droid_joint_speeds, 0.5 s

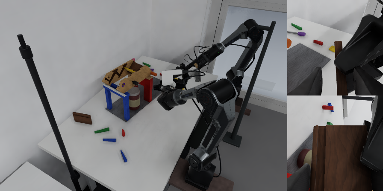R joints 27 81 -30 -59 -40 -55, 259 -29 175, 44 83 -34, 11 32 94, 63. L joints -25 85 -36 67 -51 -56, 265 6 198, 32 -91 -25, -91 -37 18, 32. Camera -27 787 775, 38 -68 -63, -87 -49 0

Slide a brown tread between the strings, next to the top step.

[0.00, 0.00, 0.00, -0.01, 0.00, 0.01, 0.76, -0.06, 0.06, -0.04, -0.08, 0.03, 0.05, 0.63]
